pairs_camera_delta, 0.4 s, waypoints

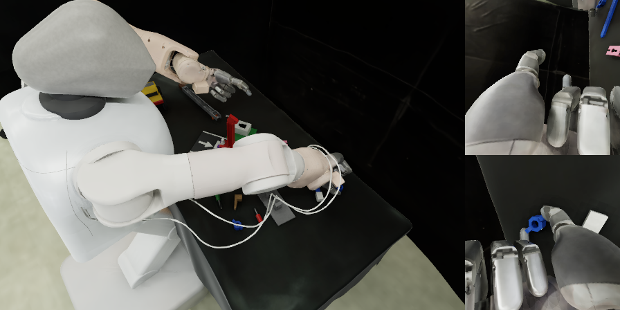R 375 109 1083, 65 67 36, -45 71 -54, 39, tips -49 -73 200, -46 -122 200, -22 -78 97, -3 -80 91, 16 -85 80. L 47 -219 1084, 83 50 -26, 21 15 97, 51, tips -49 67 198, -47 129 199, -25 78 97, -3 80 93, 15 86 83. Camera 950, -1 -61 -79

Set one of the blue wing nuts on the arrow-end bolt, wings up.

R: position x=-1 y=-3 z=-3 rotation rx=+0.0 ry=-0.2 rz=+0.0 grip=-16 | L: position x=+0 y=+0 z=+0 grip=+2 thumb thumb_x=+0 thumb_y=+0 thumb_z=+0 index index_x=+0 index_y=-1 index_z=+0
